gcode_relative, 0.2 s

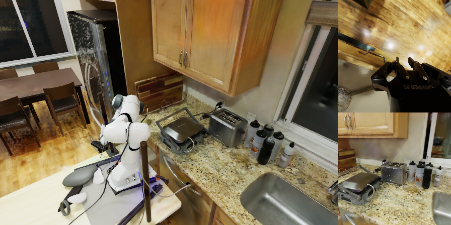R -44 554 -215, -27 7 -96, -40 90 18, 36. Camera -319 -803 1060, 51 67 -55, 80 -60 0

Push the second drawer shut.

G91 G1 X-0.7 Y-0.7 Z0.7 A0.0 B0.0 C0.0 S36.5
